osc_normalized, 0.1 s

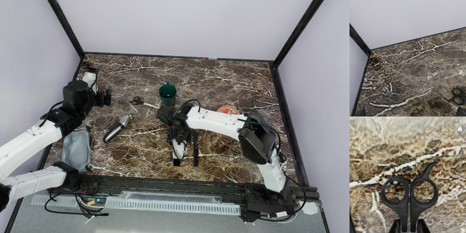R 180 -17 43, -12 7 -99, 5 100 6, 17. L 351 321 219, 91 2 -42, -7 -98 -21, 91. Camera -121 -11 866, 48 1 -88, 5 -100 1

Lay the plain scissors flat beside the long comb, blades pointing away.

[0.001, 0.001, -0.002, -0.001, 0.004, -0.005, 0.99, 0.000, 0.000, 0.000, 0.000, 0.000, 0.000, -1.00]
